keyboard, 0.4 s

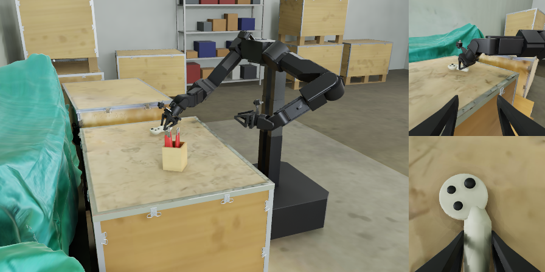R -213 606 1791, -55 76 -34, -53 -1 85, 32. L 168 519 1708, -90 -8 42, 42 0 91, 49. Base. Camera 628, 0 34 94, 100 0 0

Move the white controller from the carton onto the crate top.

R> d4 f2 s5 k1 x18 L> z2
